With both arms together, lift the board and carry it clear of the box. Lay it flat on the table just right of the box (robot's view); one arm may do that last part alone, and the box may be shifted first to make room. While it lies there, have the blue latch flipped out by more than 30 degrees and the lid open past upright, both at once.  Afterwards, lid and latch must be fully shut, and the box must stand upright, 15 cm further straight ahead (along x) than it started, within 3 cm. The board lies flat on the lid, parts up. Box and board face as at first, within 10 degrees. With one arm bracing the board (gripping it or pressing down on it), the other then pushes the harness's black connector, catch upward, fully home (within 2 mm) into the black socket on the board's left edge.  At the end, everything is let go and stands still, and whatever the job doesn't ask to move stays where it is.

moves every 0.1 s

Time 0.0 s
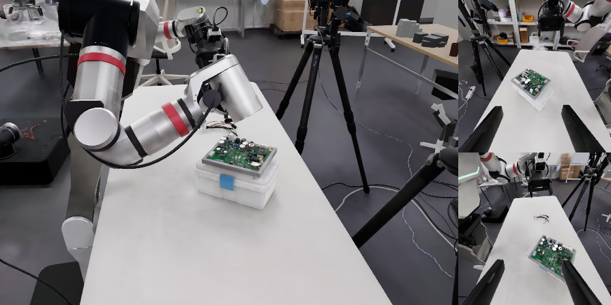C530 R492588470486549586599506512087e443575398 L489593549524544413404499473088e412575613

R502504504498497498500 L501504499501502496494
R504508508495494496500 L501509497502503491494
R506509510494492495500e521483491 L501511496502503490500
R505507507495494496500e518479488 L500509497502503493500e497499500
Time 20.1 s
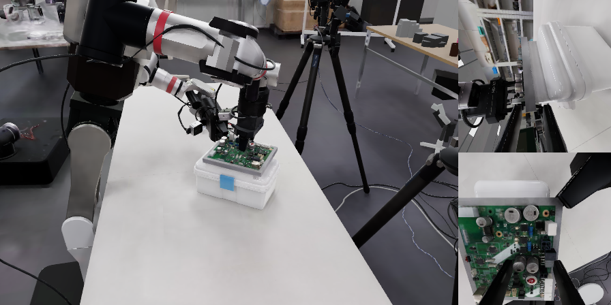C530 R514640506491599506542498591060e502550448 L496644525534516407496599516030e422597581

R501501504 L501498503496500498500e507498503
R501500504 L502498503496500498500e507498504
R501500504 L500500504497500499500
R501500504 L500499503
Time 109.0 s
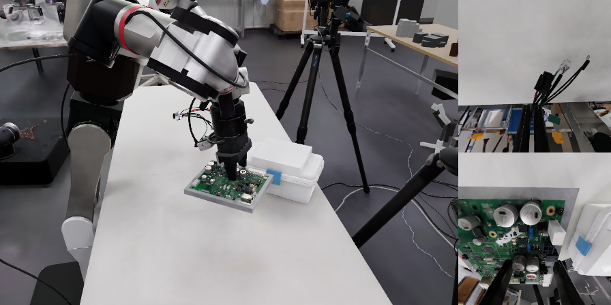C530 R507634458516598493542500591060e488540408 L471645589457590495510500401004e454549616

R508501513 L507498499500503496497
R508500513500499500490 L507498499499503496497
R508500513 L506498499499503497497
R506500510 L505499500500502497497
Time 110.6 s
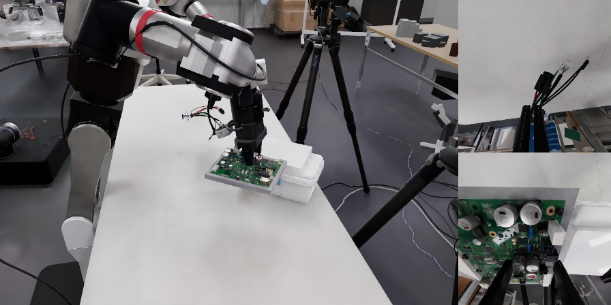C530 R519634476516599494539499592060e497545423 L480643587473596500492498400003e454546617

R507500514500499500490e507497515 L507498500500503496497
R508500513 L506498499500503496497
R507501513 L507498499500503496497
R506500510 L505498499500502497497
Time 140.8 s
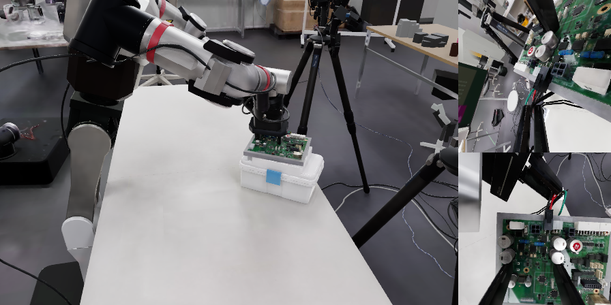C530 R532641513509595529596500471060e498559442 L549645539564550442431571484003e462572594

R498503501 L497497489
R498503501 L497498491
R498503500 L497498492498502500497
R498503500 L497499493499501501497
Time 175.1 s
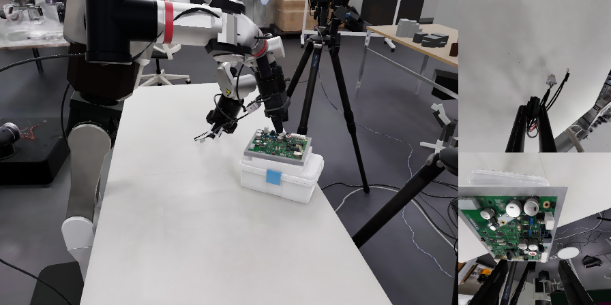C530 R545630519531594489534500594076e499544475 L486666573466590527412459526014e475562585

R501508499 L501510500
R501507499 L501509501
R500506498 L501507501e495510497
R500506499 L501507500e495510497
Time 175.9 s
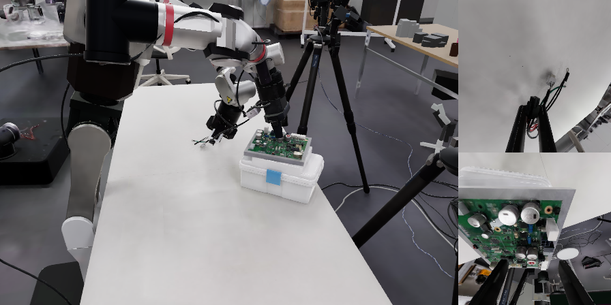C530 R545634519531594489533500594076e498547476 L486671573466590527412459526014e473567582

R500505499 L501504499
R501505498 L501504499
R500506498 L501504499
R500505498 L501504500
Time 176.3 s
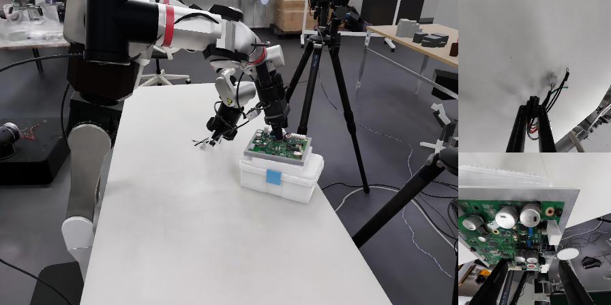C530 R545636519531594489533500594076e498548476 L486673573466590528412459526013e472569581

R500505499 L501503500
R501504499 L501503499
R500503499 L501503499
R500503498 L501503499
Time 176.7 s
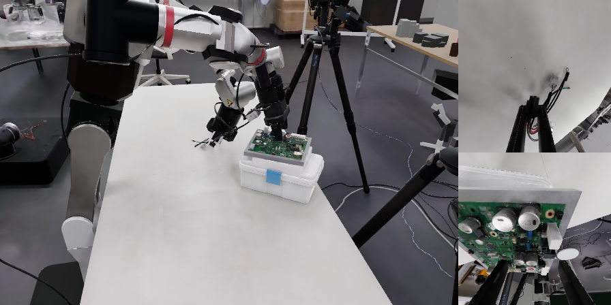C530 R545637520531594489533500594076e497549477 L487674573466590528412459526013e472570580

R500504498 L501503499
R500504498 L501503499
R500504499 L500503499
R500504499 L500503499
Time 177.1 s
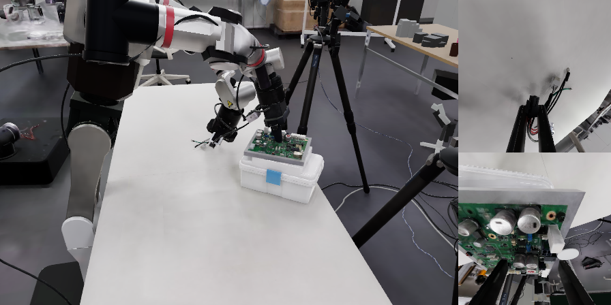C530 R545638520531594489533500594076e497549477 L487675573466590528412459526013e472570579

R500504499 L500503499
R501504498 L501503499
R500505498 L501503499
R500504498 L501502499
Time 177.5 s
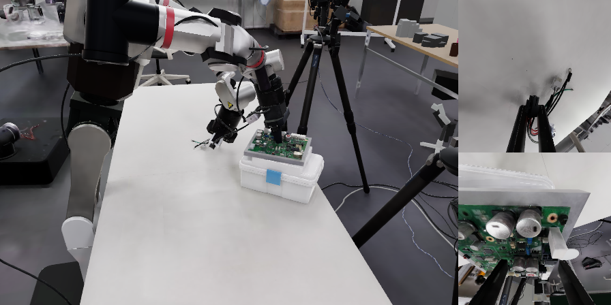C530 R545639519531594489533500594076e496550478 L487676573466590528412459526013e472571578

R500502499500500500464 L500501499500500500519
R501501499500500500464 L500500499500500500519
R500501498500500500476 L501500499500500500515
R500501498500501500480
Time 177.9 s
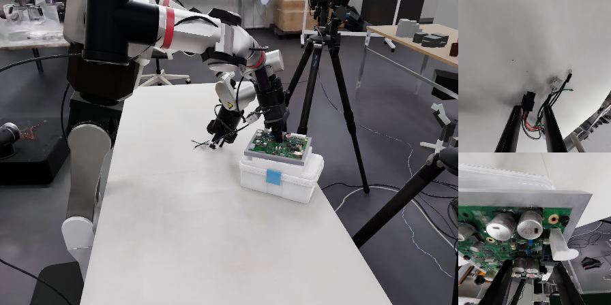C530 R545639519531594489532500595061e496550478 L487676573466590528412459526030e472571578

R500501499500501500480
R500501499500501500480
hold
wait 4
R500499499 L502495499
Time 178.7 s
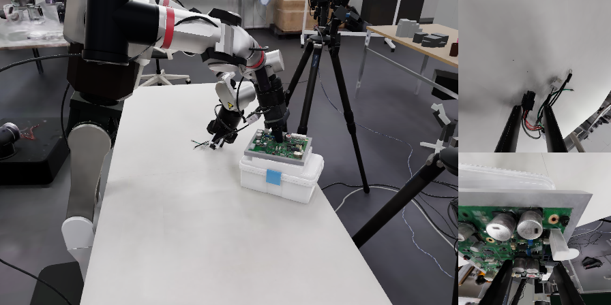C530 R545639519531594489533500594061e496550478 L487676573466590528413459526030e472571578

R500498499 L504490497
R501498503 L506487496
R502498507 L505486496
R502498510500499500490 L505486497
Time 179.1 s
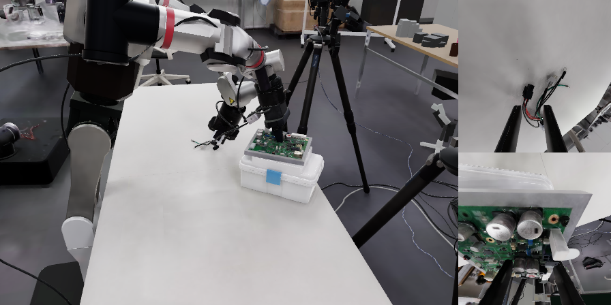C530 R546639520531594489533500594061e495551479 L488671571466590528413459526030e473568579

R501498508 L504491499
R501498507 L504491499500499498500
R502498508 L504488499499498497500
R502498509500499500490 L506487500499499497500
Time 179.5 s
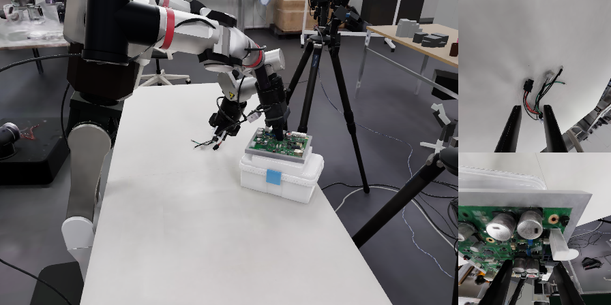C530 R546639522531594489533500594061e494552482 L489667570467591527412461525030e474565582

R501499506 L504489504497497494500
R501499503 L502489507495494490500
R501500502 L501490509495494490500
L500490506494495490500
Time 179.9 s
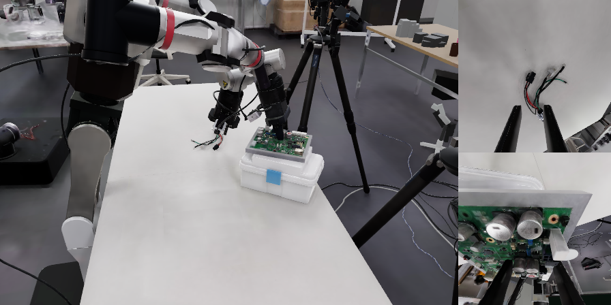C530 R547639524531594489533500595061e492553484 L491662573478596518406474520030e472558594

R500500501 L500490507494494490500
L500491507495495492500
R500500501500499500514 L500492507496495492513
R499500501500499500505 L500491507495494491513
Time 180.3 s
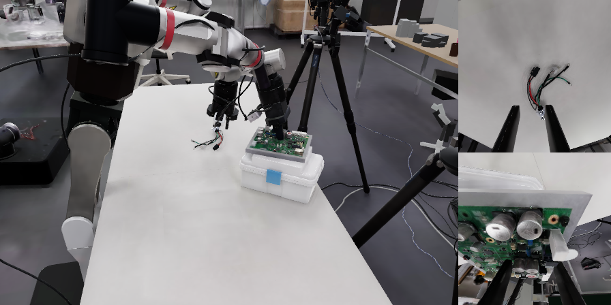C530 R546640524531595489532500595065e492553484 L491658576490599510402488514039e467552604

L499492507495495492508
R501494499500500499508 L499493506496495492508
R502488499500500499511 L499493506496495492507
R502487500500500500507 L499495504497497496500
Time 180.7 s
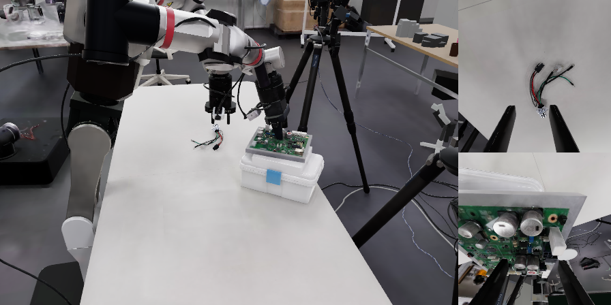C530 R546638524531594490532500595075e494551483 L491656578500600504400499507049e462548611

R501490501 L499498501
R500492501
R500493501
R501493501
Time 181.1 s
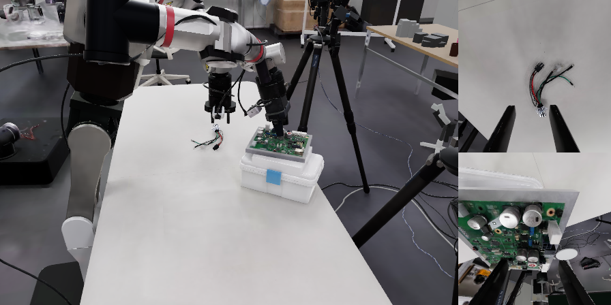C530 R546635524531595489532500595076e495549482 L491655578500600504400500507049e461548611

R501494501
R500494501e502501496
R500494500
R499497500
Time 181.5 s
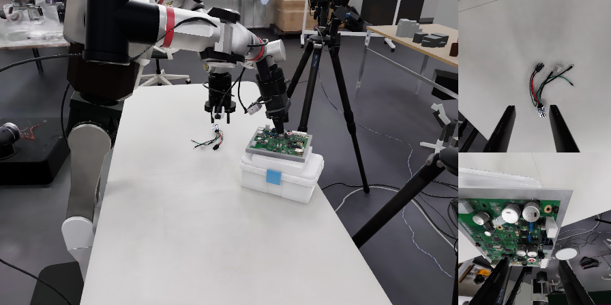C530 R546633524531595490532500595076e495549481 L491655578500600503400500507049e461548612

R500497500
R500496501
R501496500
R501495500
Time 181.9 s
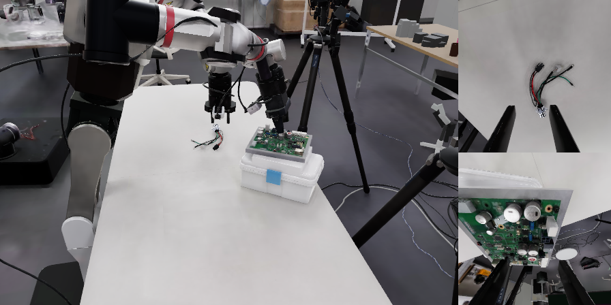C530 R546632524531595490532500595076e496548480 L491655578500600503400500507049e461548612

R500495501
R500495501
R501495501
R501495501
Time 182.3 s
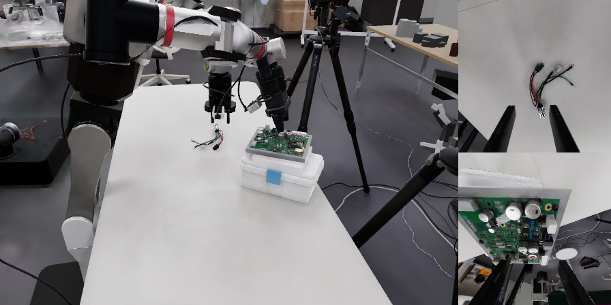C530 R546631524531595489532500595076e496548480 L491655578500600503400500507049e461548612

R500495501
R500496500
R501497501
R500497501
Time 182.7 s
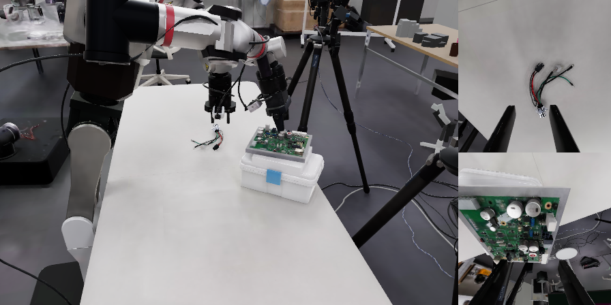C530 R546630524531595489532500595076e496547479 L491655578500600503400500507049e461548612

R500498501
R500498501
R501498501
hold
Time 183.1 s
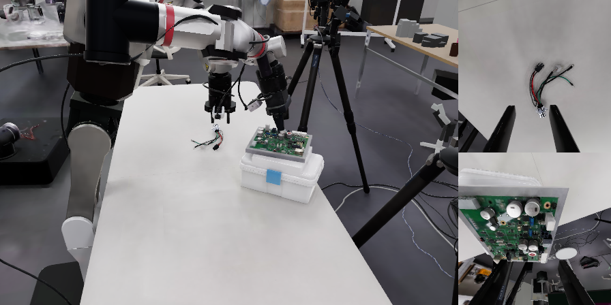C530 R546630524531595490532500595076e497547479 L491655578500600503400500507049e461548612

hold
hold
hold
R498499500501503500500 L500506500503500499490
R497499499502506501500 L501512500506500499490
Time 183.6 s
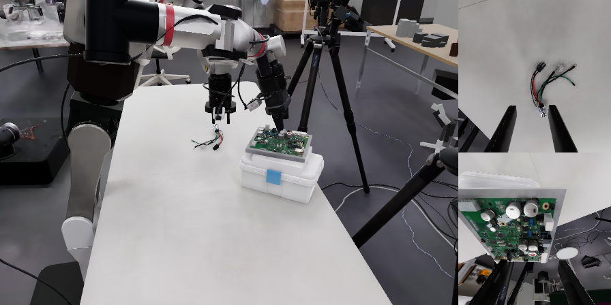C530 R546630524530595490535499594076e497547479 L491657578501600506400501507043e462549611

R498498498503508502500 L499515498508500500493
R499498497504509502500 L500515499508499500500
R499499497503506501500 L500511499505500501500
R498500498502505501500 L500511500505500501489
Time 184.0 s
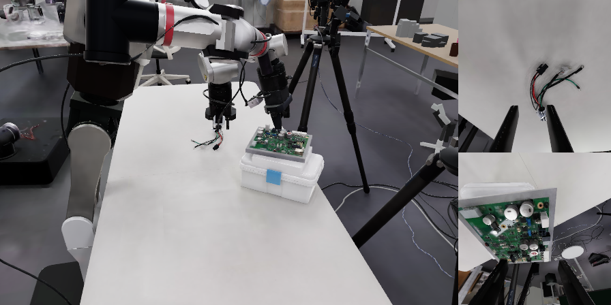C530 R545629523528596491543496590076e498546478 L491661578501599514400500506039e465554606

R497500498503507502500 L500512500507500500489
R497500497503508502500 L500513499507500500493
R498500497502507502500 L500512500506500500500
R497501498502506502500 L500511500506499500500e500515490
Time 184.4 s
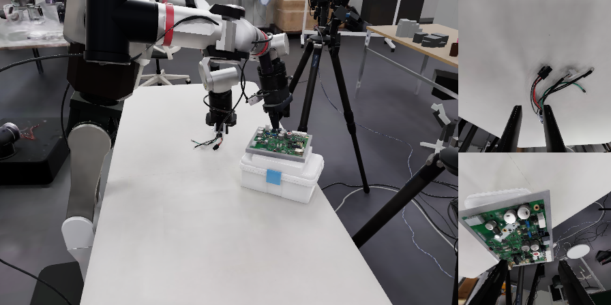C530 R544628523524597492553493585076e498546476 L492667578502597524400500505029e467559600

R499501498502504501500 L499507500504500500500e498512494
R498501498502504501500 L500506499502500500495
R498500498502506501500 L501507501503500500495
R498500498503507502500 L500508500
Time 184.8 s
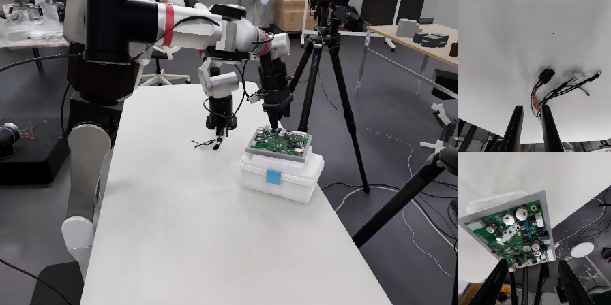C530 R544627523523597494559492580076e499545475 L492669578502596528400500505025e467563597

R498500498503507502500 L499507501503500500500
R498500497502506501500 L500506501
R497501498501504501500 L499505500502500500500
R498501498502505502500 L500505501
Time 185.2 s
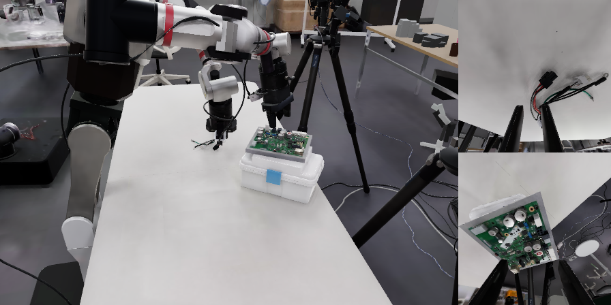C530 R543627522520598495565490576076e499545473 L492672578502595530400501505025e467565596

R498500498503507502500 L499505501
R498500497503507501500 L500504502
R497501498502506501500 L499504501
R498501498502505501500 L500504500
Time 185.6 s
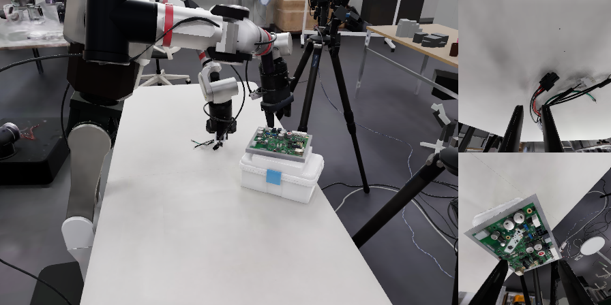C530 R542627522519598497571489569076e500545472 L492673579502595531400501504025e467566595

R499500498502504502500 L500504500
R499501498501503501500 L500502500
R499501498501504501500 L499502501
R499501498501504501500 L499503501
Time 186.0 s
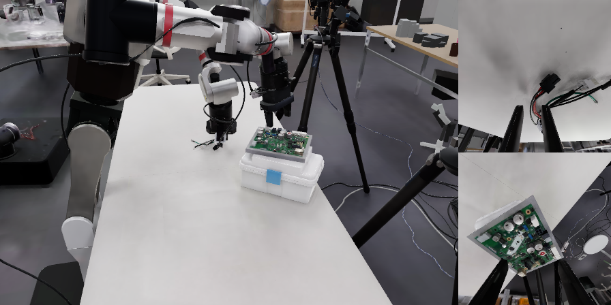C530 R542626522517599498575488565076e500545471 L492674579502595531400501504025e466567594

R499500498502504501500e502495497 L499503501
R498500498502504501500e502495496 L500503500
R500499497501504500500 L500503500
R499500499501504501500 L500503500
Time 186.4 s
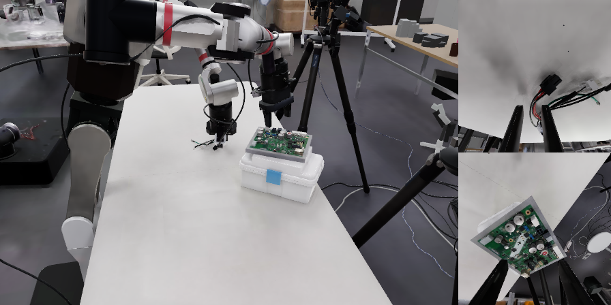C530 R541626521516599499579488561076e501543469 L492675579502595531400501504025e466567594

R499500499502504501500 L499503500
R499500498502505501500 L499504500e496505500
R499500498502504501500 L500503501e496505500
L500502500500500501475
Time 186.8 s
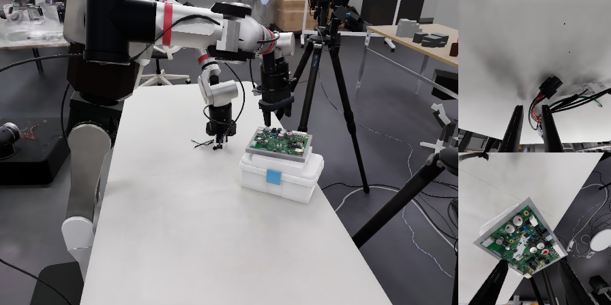C530 R541626521515599501582487556076e501543468 L492676580502595531400500505018e465569594

L500500500500500500475
R499502499 L499500499500500500488
R499502499 L499500499500500500491
L499501500500500501492
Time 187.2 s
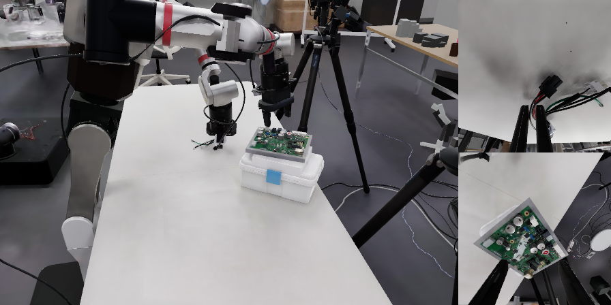C530 R540626521514599501582487556076e501543468 L492676580502595531400500505009e465569594

L499501500500500501492
hold
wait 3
R498501499502507501500 L500498500504500500492
R496501498505514503500 L500496500508500499492
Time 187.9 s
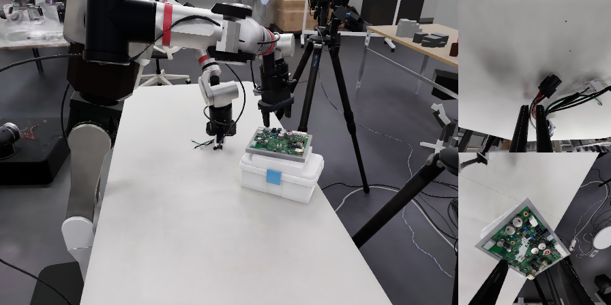C530 R540626520513599503586487549076e502543466 L492676580501594534400500504008e466569593

R495501497507516504495 L501495500510500499492
R495501497507516504495 L501495500510500500493
R494501497507516504494 L502494500509501500493
R494501498507516504500 L502494501509501499494
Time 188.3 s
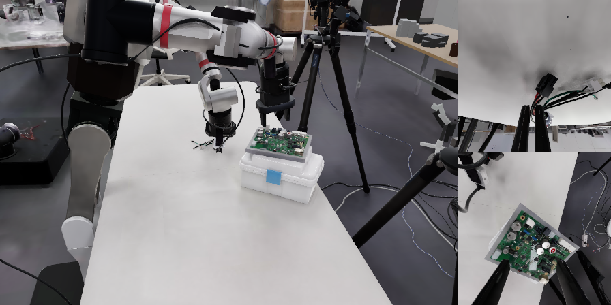C530 R538627519510599510596488525070e503544460 L491674580502588547400499504005e468571587

R495501498506513503500 L502490501506500499495
R496501499505511502500 L502486500
R497501499504510502500 L502484501
R498500499503506501500 L502489501
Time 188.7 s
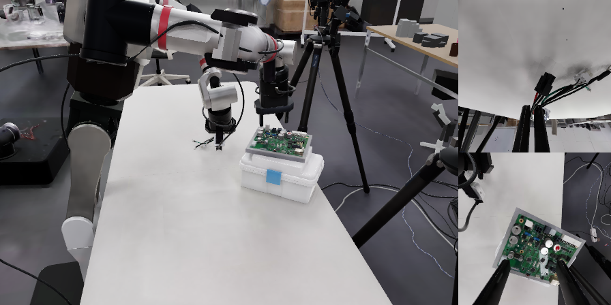C530 R536627519508598515599490509069e503545456 L491669580502587550400500505004e469569588

R498500499503505501495 L501490499
R498500499503506502495 L500487497
R498500499503507502500 L501485496
R498500499503508502500 L501485496
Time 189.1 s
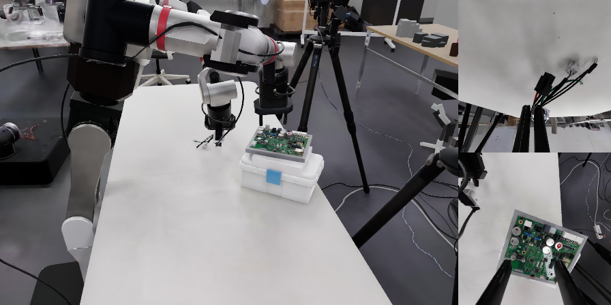C530 R535627518508598519600492499064e503545453 L491664579502587550400500505004e470566589

R498501499502505501500 L501489497e508487500
R499500500502504500500 L501489496e509487499
R499500500502505501500 L501487495
R499500499502505501500 L500486494
